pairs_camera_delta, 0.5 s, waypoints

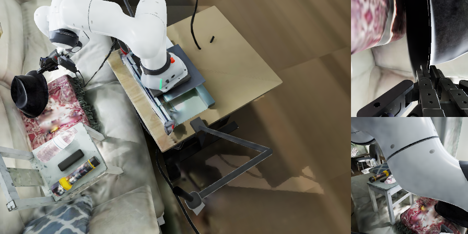R -777 -259 1388, -79 60 10, -27 -20 -94, 7. Camera 1358, 0 -39 -92

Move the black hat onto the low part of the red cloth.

position x=+11 y=+19 z=-92 rotation rx=-2.9 ry=-6.5 rz=-7.6 grip=-7
